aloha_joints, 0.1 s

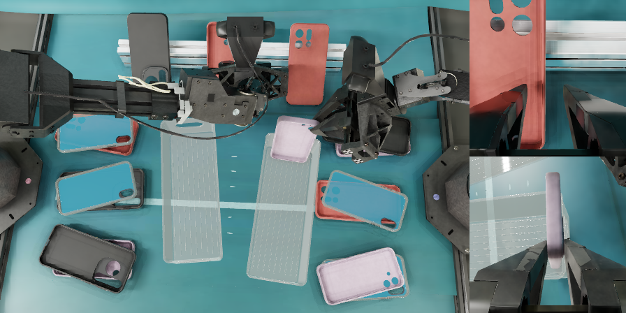R joints -30 -23 55 58 29 -63, 92 -149 139, -4 72 -69, 97 -14 -20, 11. L joints 10 36 -10 48 65 -102, 228 -21 65, 68 1 -73, 1 -100 0, 28. Camera -158 -31 790, 28 3 -96, 4 -100 -2
[0.183, 0.630, -0.182, 0.834, 1.136, -1.783, 0.41, -0.523, -0.397, 0.956, 1.012, 0.505, -1.092, 0.16]

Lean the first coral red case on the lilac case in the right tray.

[0.193, 0.624, -0.177, 0.845, 1.131, -1.788, 0.41, -0.523, -0.397, 0.956, 1.012, 0.505, -1.092, 0.00]
